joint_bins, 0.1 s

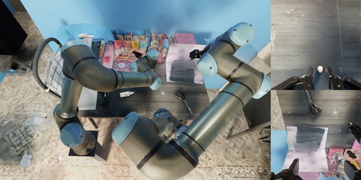R joints 44 -126 111 -96 -70 -41, 377 -369 411, 47 0 -88, 2 100 1, 88. L joints 36 -61 99 -128 -90 -53, 468 -123 34, 0 0 -100, 0 100 1, 28. Camera -184 -14 996, 51 -1 -86, 2 -100 2

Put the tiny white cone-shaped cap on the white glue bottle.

128 128 128 128 128 128 255 128 128 128 127 128 128 81
